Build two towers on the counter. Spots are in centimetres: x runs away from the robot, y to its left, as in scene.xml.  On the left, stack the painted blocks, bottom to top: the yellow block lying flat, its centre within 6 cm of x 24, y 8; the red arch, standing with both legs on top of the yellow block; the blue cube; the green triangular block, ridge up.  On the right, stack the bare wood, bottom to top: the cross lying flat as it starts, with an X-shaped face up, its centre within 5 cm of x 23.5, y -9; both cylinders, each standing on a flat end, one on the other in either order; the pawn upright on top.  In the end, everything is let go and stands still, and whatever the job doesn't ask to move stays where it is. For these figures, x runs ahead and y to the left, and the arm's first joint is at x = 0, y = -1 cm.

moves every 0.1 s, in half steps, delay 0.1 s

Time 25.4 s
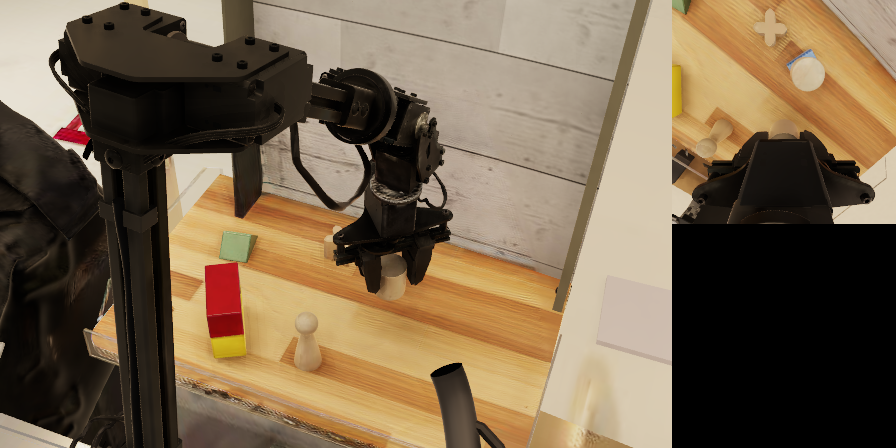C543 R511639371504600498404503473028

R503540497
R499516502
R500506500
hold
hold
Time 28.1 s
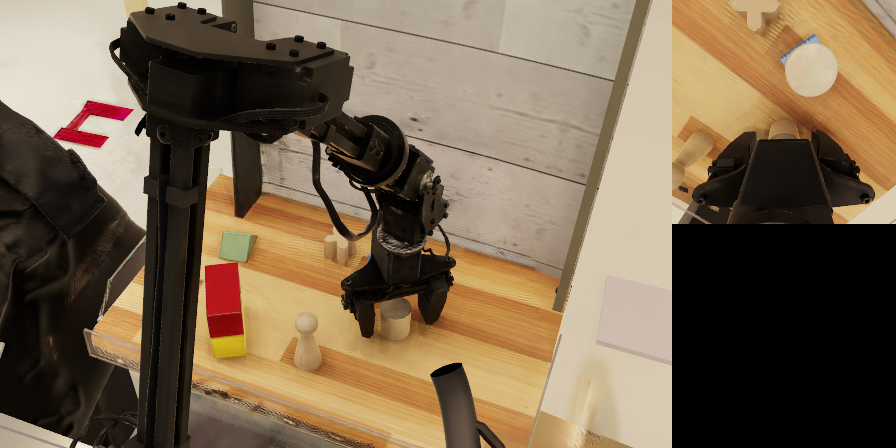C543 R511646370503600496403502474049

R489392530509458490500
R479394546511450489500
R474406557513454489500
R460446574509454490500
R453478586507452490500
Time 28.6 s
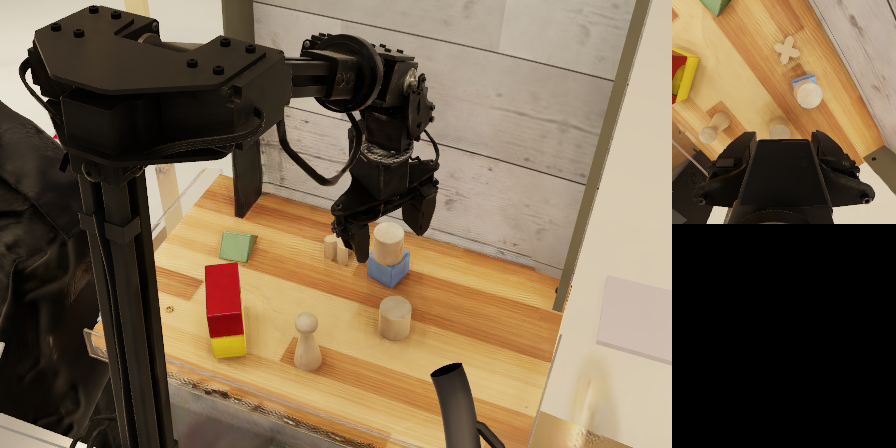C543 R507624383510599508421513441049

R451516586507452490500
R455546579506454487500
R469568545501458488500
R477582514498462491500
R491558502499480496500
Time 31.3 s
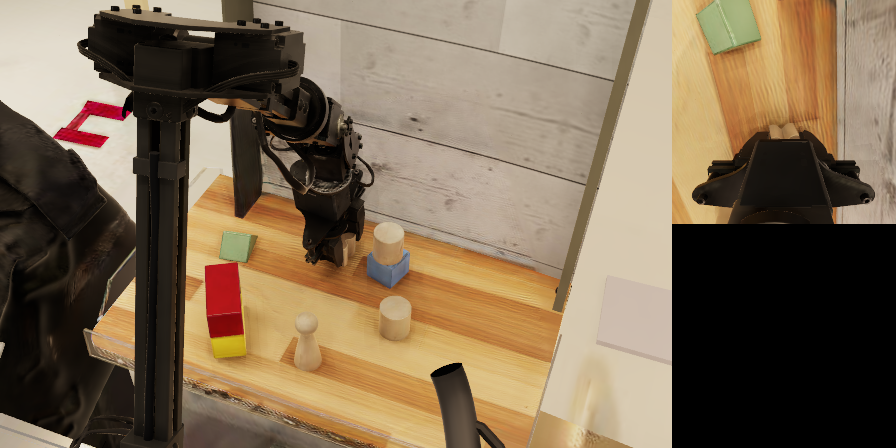C543 R501648396514598515449520416027

R500500500500502500474
R500500500500502500474
R505474504502502499490
R510448507502504499490
R503412503502520499490
R492386498504534499490
R494394471502536499490
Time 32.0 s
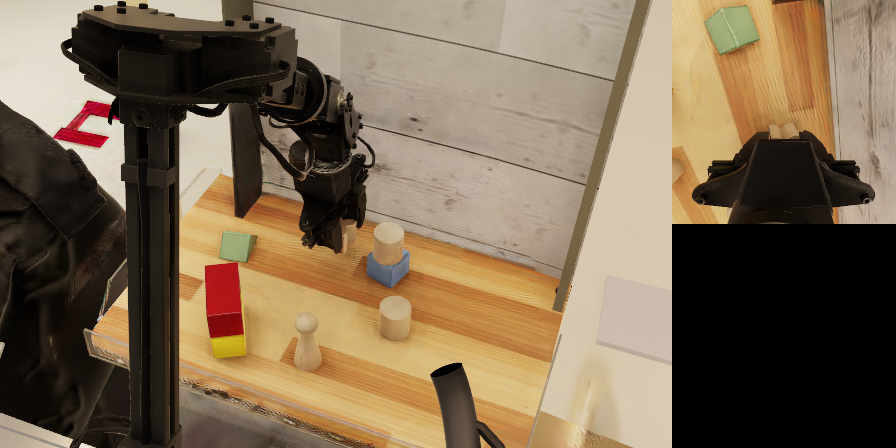C543 R501634393516598512436520426027

R493416442498534499490
R499448416500538500490
R501474401502540499490
R518484391503542497490
R538488386503546497490
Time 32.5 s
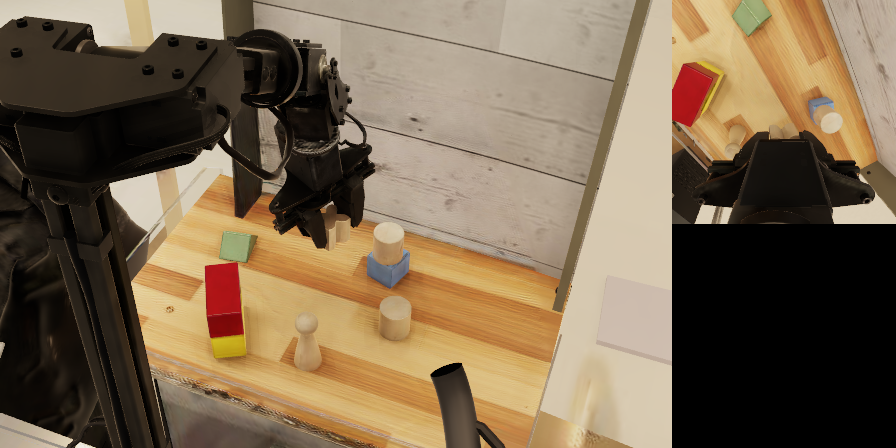C543 R499626373518598505418518446027

R557496400503544497490
R566504415503540497490
R558540433501542498490
R545572444498544499490
R525582463498540499490
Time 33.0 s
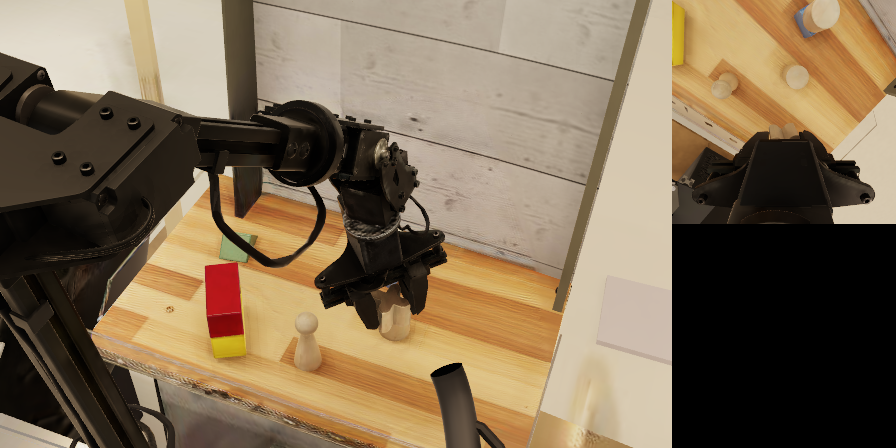C543 R511632355521598502405521477027

R511582474496534501490
R502556492498516499490
R498538499
R498516501
R497506497
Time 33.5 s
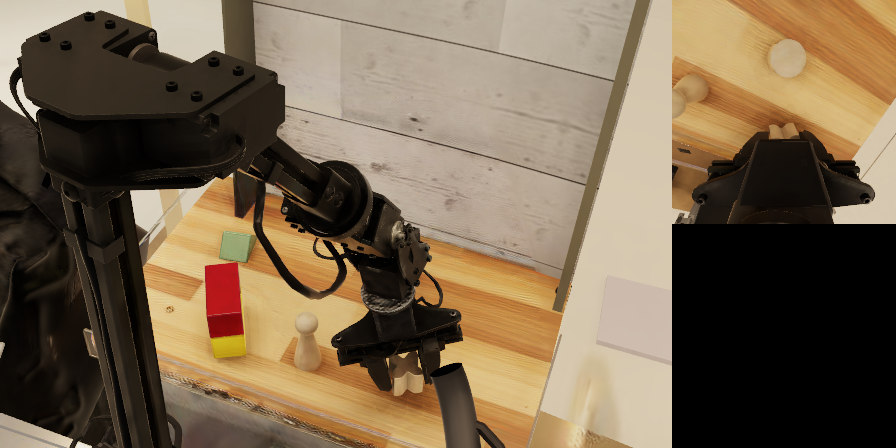C543 R512645352521598497403521491027

hold
hold
hold
hold
R500506500
R499514498
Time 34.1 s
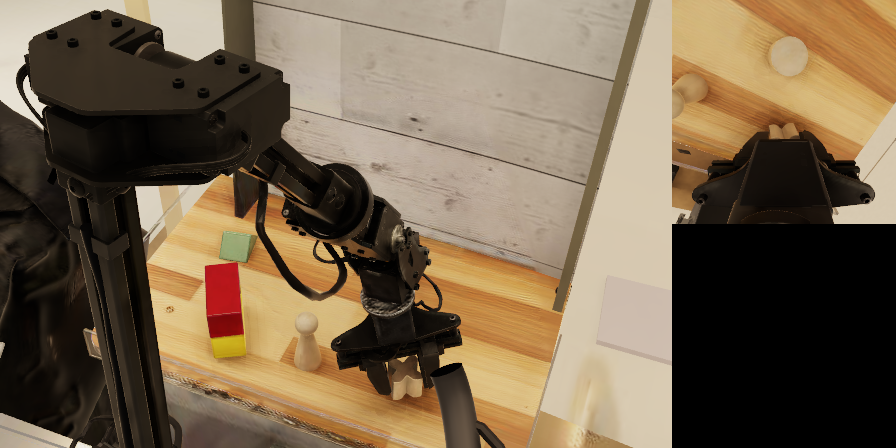C543 R512645352522598497403521492027

R499518498
R497518497
R499512498
R499508498
R500504500
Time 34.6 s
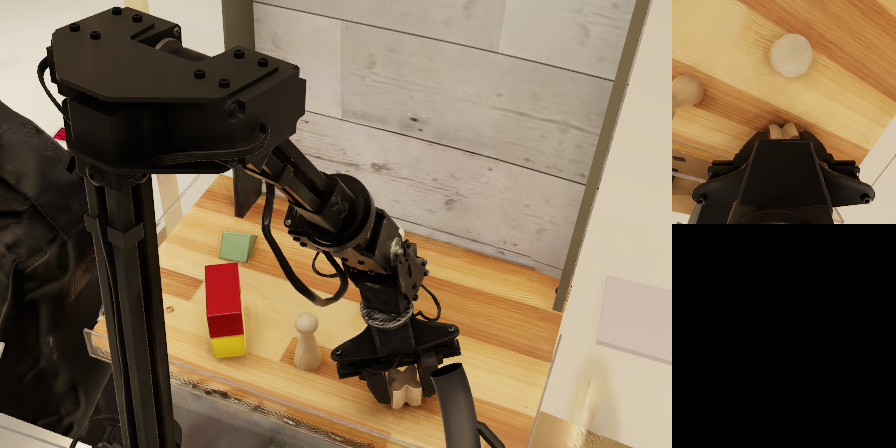C543 R512648352522598497403521492027

hold
hold
hold
R500502500500500500525
R500502500500500500525
R500500500500500500521
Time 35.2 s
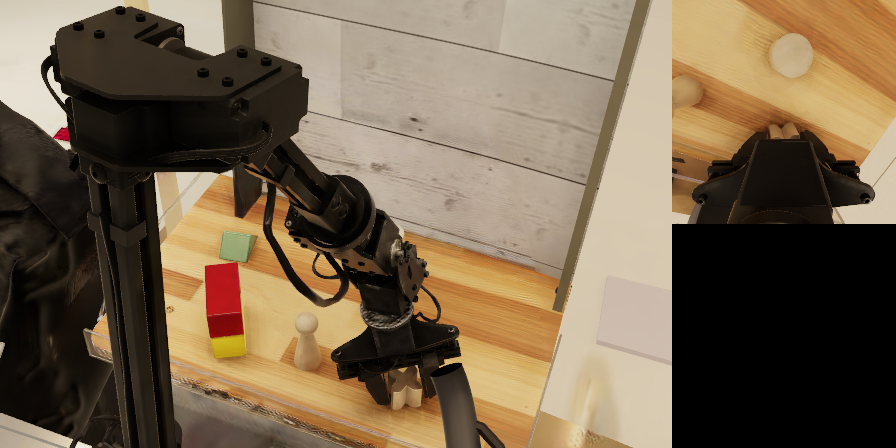C543 R512648352522598497403521492046

hold
hold
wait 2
R505476504
R510450509502502499500
R501430534505496505500
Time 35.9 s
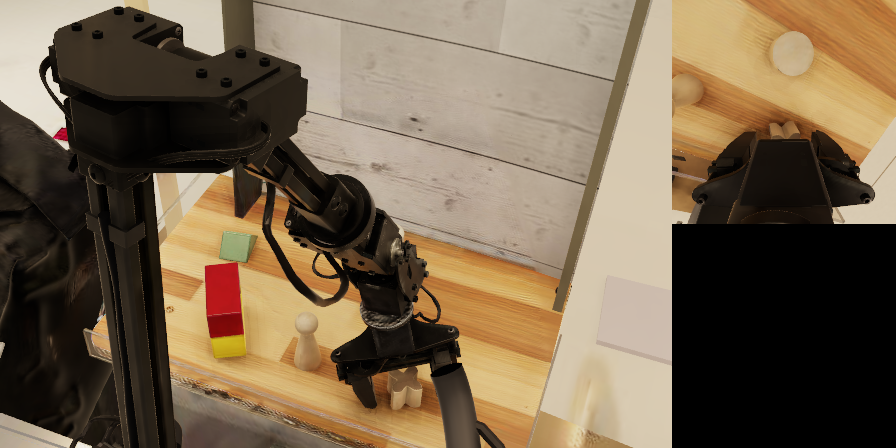C543 R512646351521598495402521493049

R493418560506490510500
R492438581502492515500
R491462593501494519500
R491498576499494518500
R491528554498492516500
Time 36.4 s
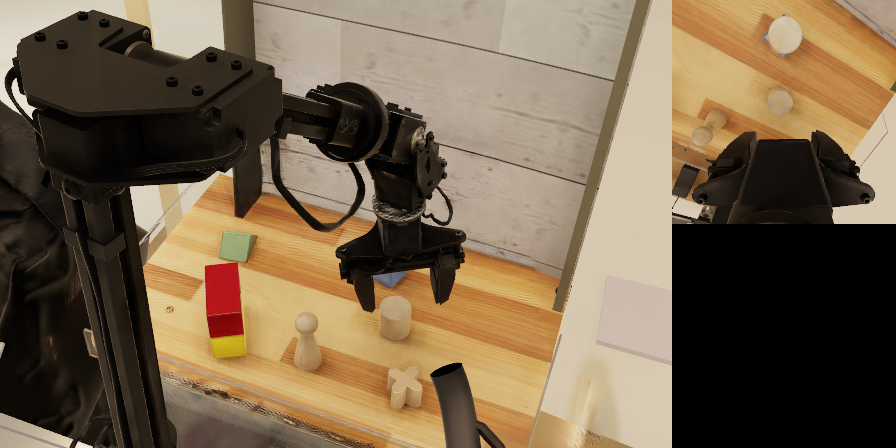C543 R512634368509600498401509492049

R497536524497496510500
R500534506498500506500
R500518500
R501506502
hold
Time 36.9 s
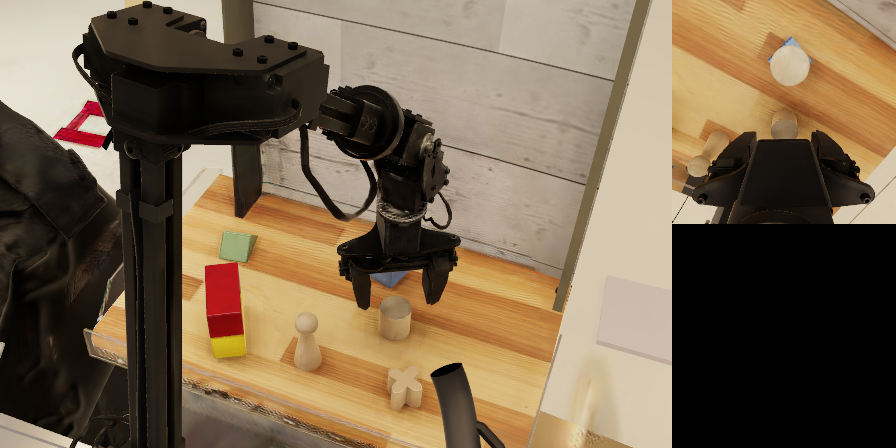C543 R511640370504600495400503491050

hold
R499500504
hold
hold
hold
hold
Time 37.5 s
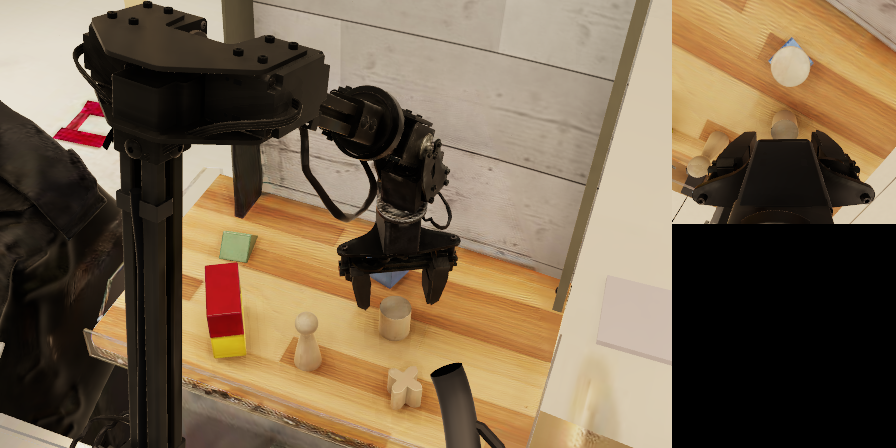C543 R511640371504600496401503490050

hold
hold
R498510499
R499518498
R499526496
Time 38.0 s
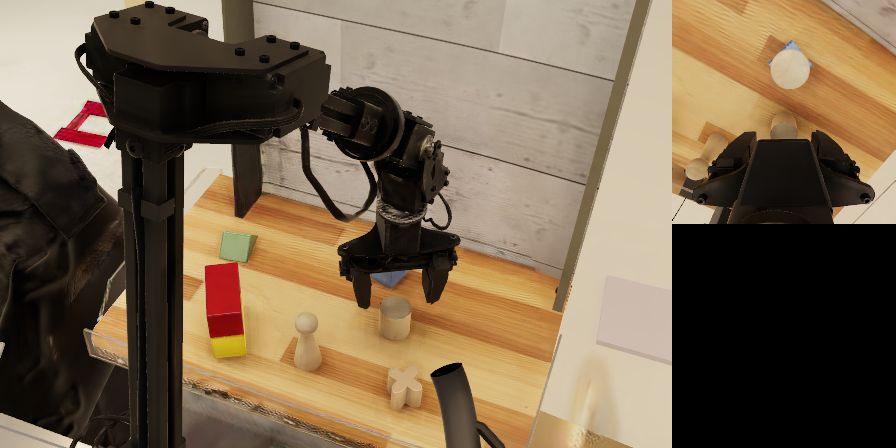C543 R511641371504600497401504490050

R498532493
R498530493
R497526495
R497516497
R497512495
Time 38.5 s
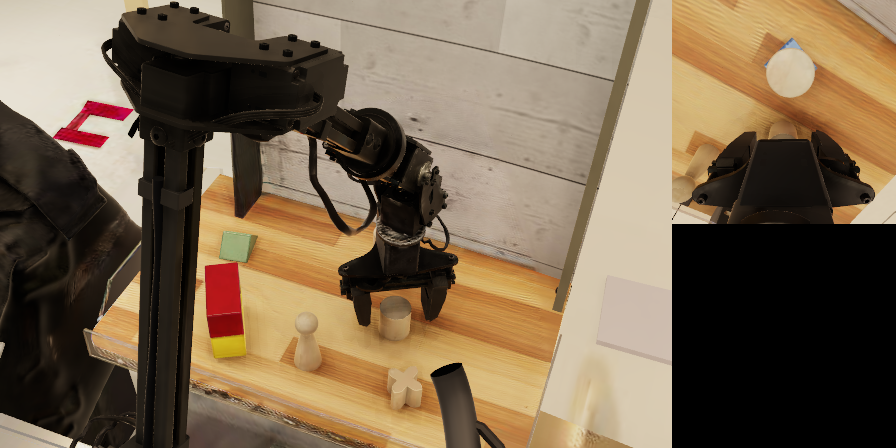C543 R511647371504600497401504490050

R497506495
hold
R497502497
hold
R499502498
R499502498
R497502495
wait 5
R500500500500500500460
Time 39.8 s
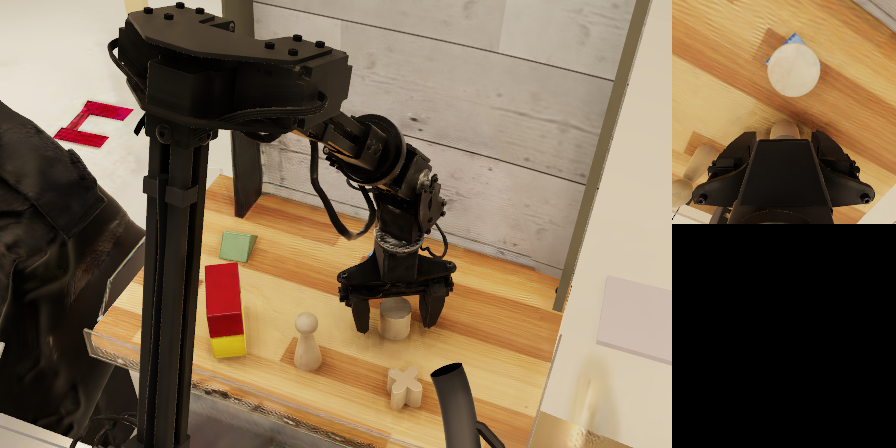C543 R511648371504600496401503490050

R500500500500500500460
R500500500500500500463
R500500500500500500473
R500500500500500500473
R500500500500500500473
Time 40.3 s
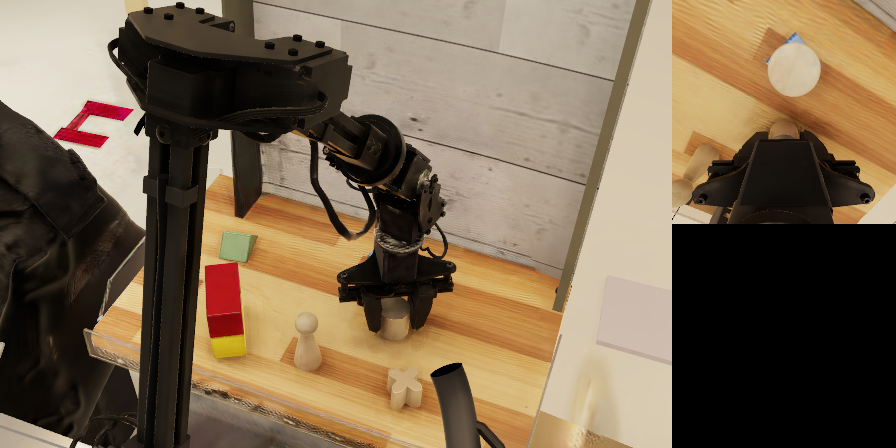C543 R511648371504600496401503490028

R504476501
R506454502501500498490
R509436469
R510428436500500500490
R510438422
R512452420
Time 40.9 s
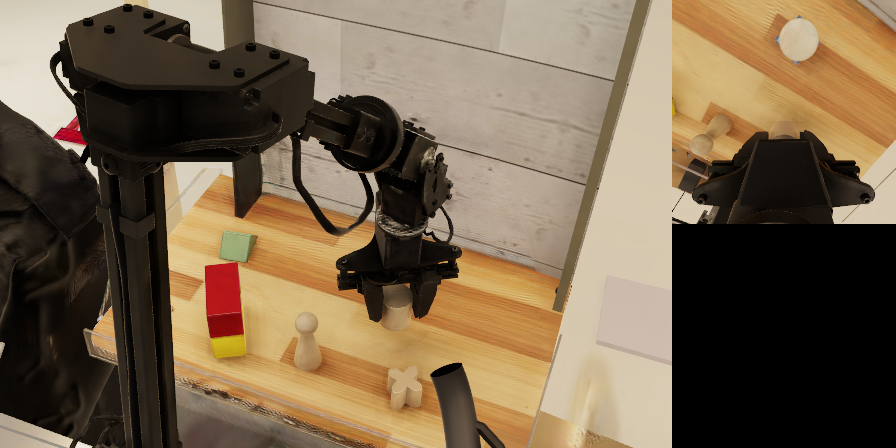C543 R511636362503600497401503489028

R507484438502506499490
R506508456502506499490
R503526476
R502528492
R501518498
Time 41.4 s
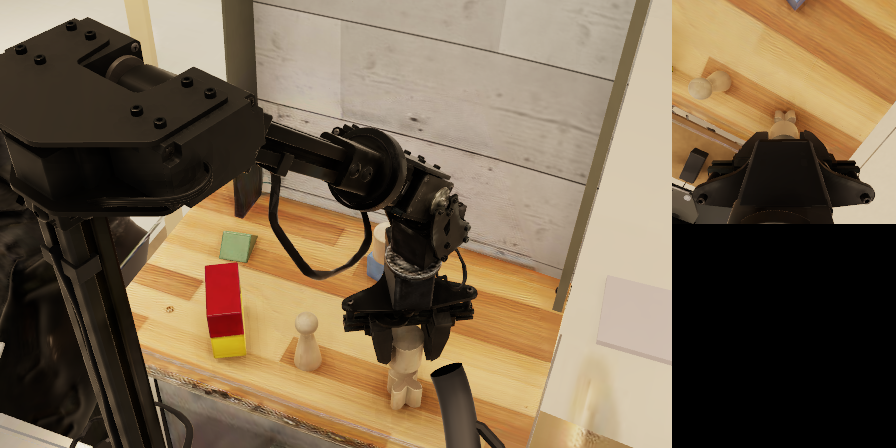C543 R512637353504600498401504490028

R499508498
hold
hold
R502508494
R502514492
R502516492
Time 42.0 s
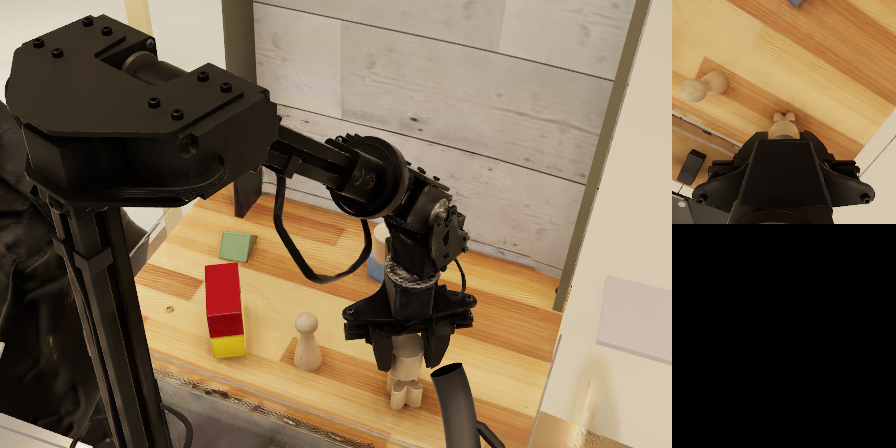C543 R512639352504600498401504490028

R502516494
R499512498
R498510499
R498506499
R499502498
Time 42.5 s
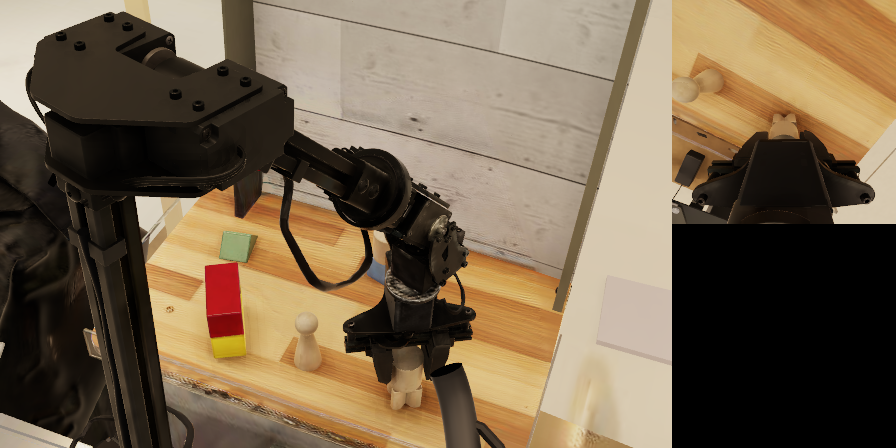C543 R512641352504600497401504490028

hold
hold
R501502498499500502524
R500502500499500502524
R498502499498500501520
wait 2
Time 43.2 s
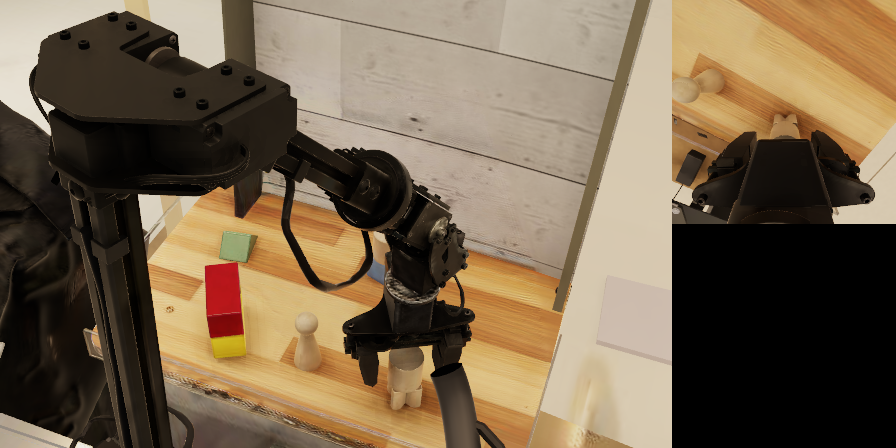C543 R512642352503600497401503490049

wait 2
R508474502502502499500
R515446506504506495500
R504424530504502495500
R497414555504496495500
R494436588501496496500
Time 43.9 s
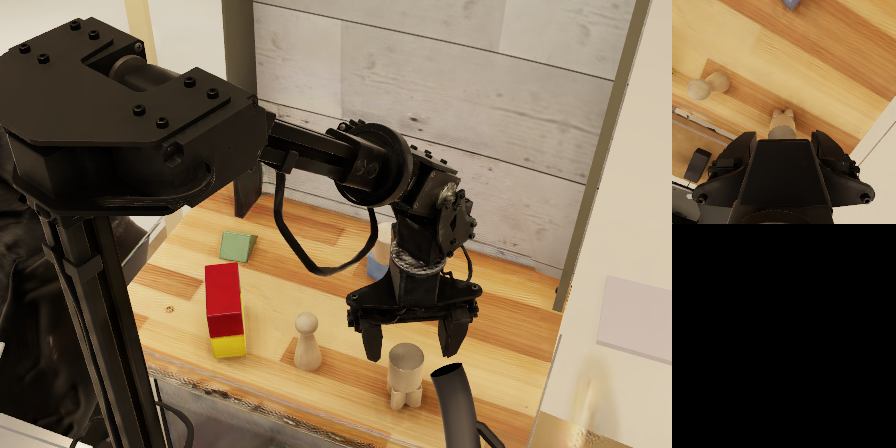C543 R512631355503600497400503492049

R486462615499496498500
R486486625498494499500
R484500622496494501500
R487520598
R489540578501498498500
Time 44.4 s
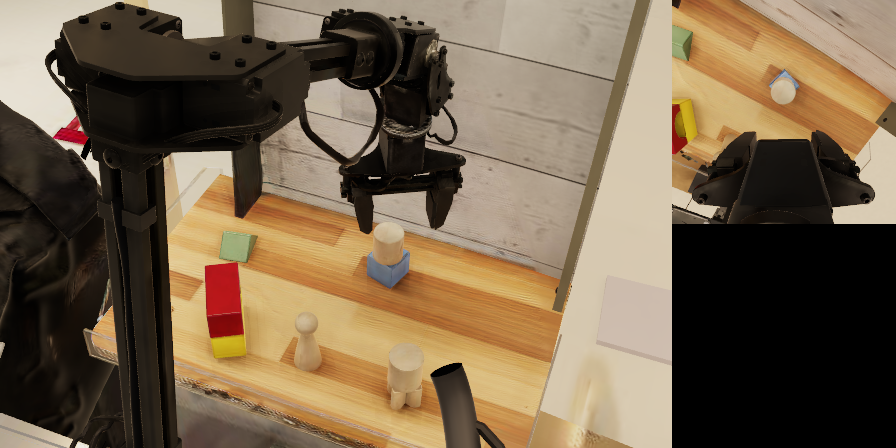C543 R510627385504600497401503490049

R495546534498500499500
R496540505496500501500
R501520498
R502504501
hold
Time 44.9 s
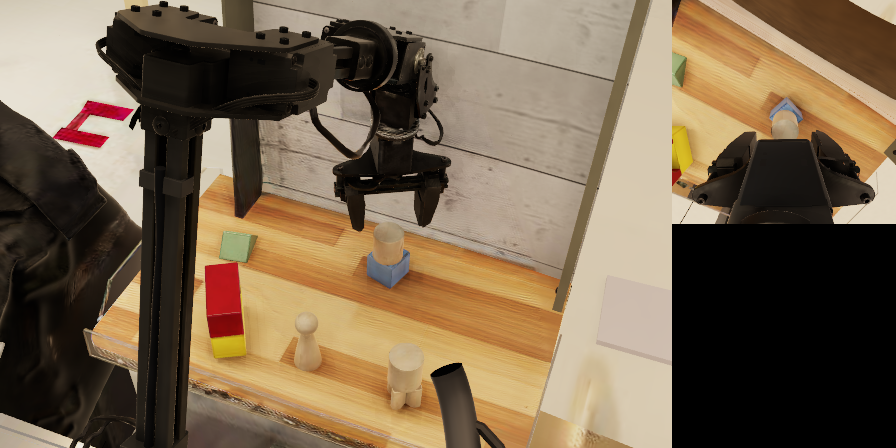C543 R510632387503600496401503490050

hold
R500510500
R501520498
R497530495
R497534495
R499528498
